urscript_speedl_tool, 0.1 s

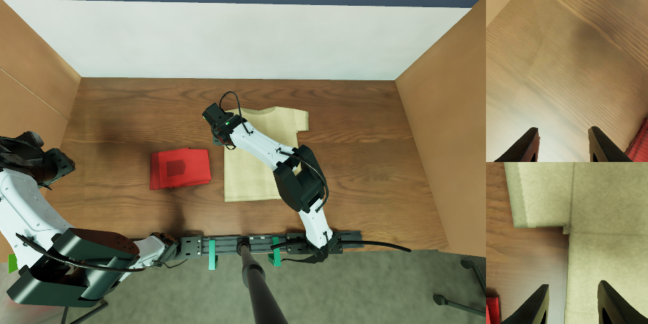R -44 724 346, -13 94 32, 99 12 4, 32. L -501 553 170, -29 88 39, 79 -1 61, 33. Camera 785, 3 95 32, 100 -4 0

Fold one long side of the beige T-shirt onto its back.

speedl(in_tool([-0.019, 0.003, 0.058, 0.00, 0.00, 0.00]), a=5) # right
rq_move(172) # right
speedl(in_tool([0.000, 0.000, 0.000, 0.00, 0.00, 0.00]), a=5) # left
rq_move(170) # left
